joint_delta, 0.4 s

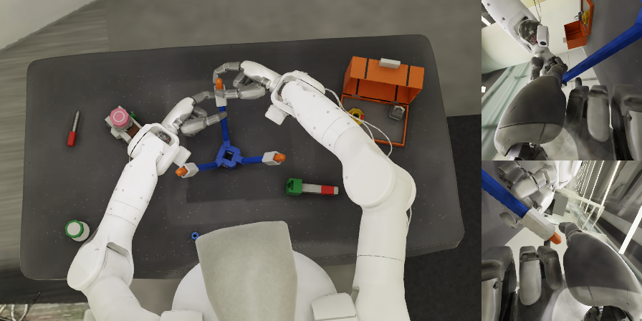R joints 95 -15 -42 50 3 11 19, 602 33 204, -19 95 -25, -90 -6 44, 31, tips -49 -77 196, -45 -114 195, -23 -77 97, -4 -81 91, 15 -88 82. L joints 45 -26 42 65 -56 14 -6, 569 28 131, 1 -99 -16, 88 8 -47, 33, tips -46 76 198, -43 118 197, -21 75 100, -1 76 94, 18 83 84. Camera 75 26 1538, 24 -2 -97, -10 -100 0

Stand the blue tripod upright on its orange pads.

R503491498502497505503502t500500500i500500500 L488489509507525512485502t500500500i500500500m500500500r500500500
